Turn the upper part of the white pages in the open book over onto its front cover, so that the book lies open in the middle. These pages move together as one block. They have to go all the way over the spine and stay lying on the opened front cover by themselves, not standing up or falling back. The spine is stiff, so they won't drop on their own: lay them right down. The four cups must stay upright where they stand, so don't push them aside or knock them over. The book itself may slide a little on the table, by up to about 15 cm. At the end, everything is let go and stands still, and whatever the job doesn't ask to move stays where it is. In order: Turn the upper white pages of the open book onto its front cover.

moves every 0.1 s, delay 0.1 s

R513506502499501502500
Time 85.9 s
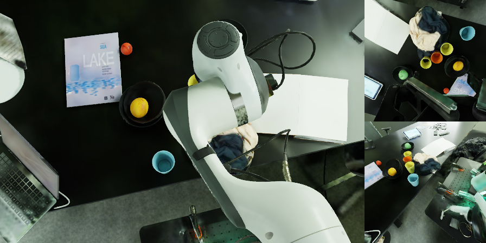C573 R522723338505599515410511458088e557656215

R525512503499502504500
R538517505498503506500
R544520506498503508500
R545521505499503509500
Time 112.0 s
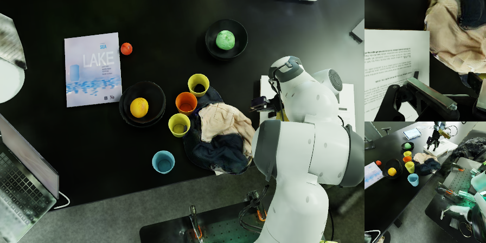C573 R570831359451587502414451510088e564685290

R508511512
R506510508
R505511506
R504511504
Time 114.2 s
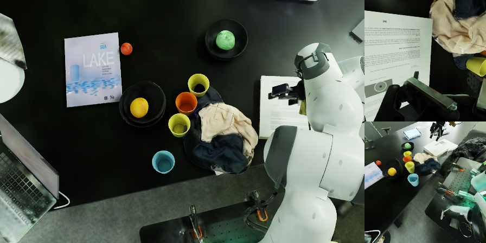C573 R585810364450586508414450507088e568677282

R513469487495500500500
R507479489495500500500
R501486490496500500500
R498491491496500500500
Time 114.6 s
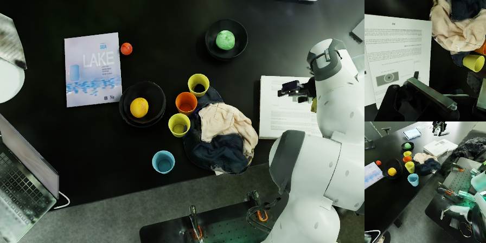C573 R590803363451587508414450507088e569675279

R497491491496501500500
R497491491496501500500
R497491491496501500500
R497491491496500500500
R497491491496500500500
R497492492497500500500
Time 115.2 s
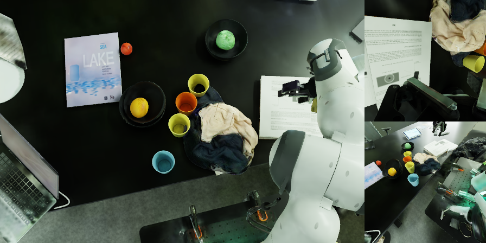C573 R590803363451587507414450507088e569674279

R498492493
R498493493
R498493493
R498493493
R498493493
R498493494
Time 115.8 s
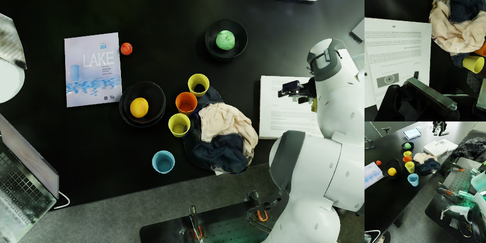C573 R590802362451587506414450508088e569674278

R498494496
R498497497
R498500497
R498502498
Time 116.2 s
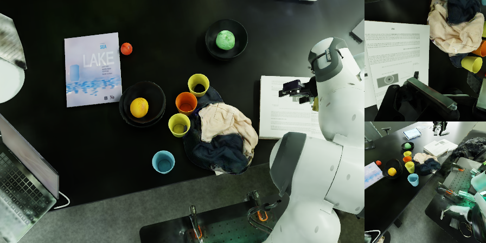C573 R590800361450587505414450508088e569673277

R498502498
R498502498
R499502498
R499502498
R499502498
R499502498
R499502499
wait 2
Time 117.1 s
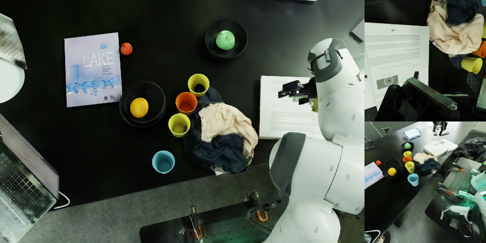C573 R589801361450587504414450509088e569673277

hold
hold
hold
hold
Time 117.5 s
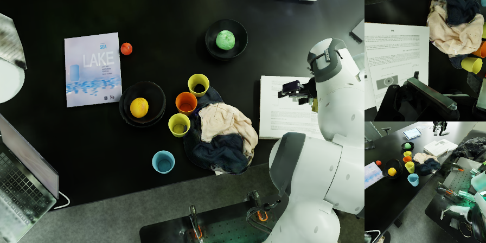C573 R589801361450587504414450509088e569673277

hold
hold
hold
hold
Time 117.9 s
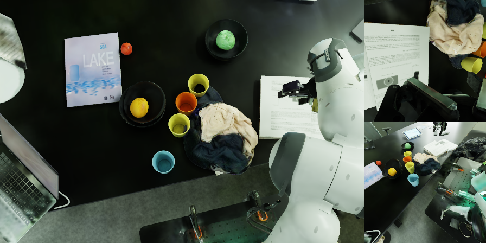C573 R589801361450587504414450509088e569673277

hold
hold
hold
hold
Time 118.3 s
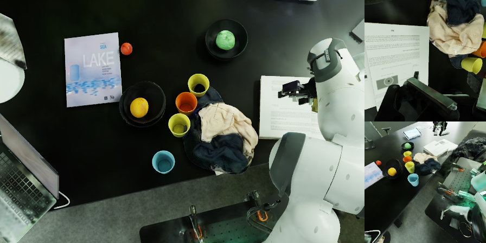C573 R589801361450587504414450509088e569673277

done
